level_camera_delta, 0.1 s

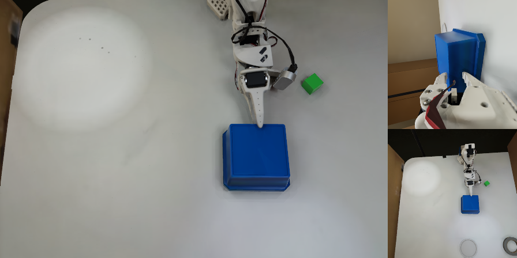R 97 557 208, 10 26 -96, 3 96 27, 21. Camera 610, -2 94 33, 100 3 0

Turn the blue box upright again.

R500522517491500500497
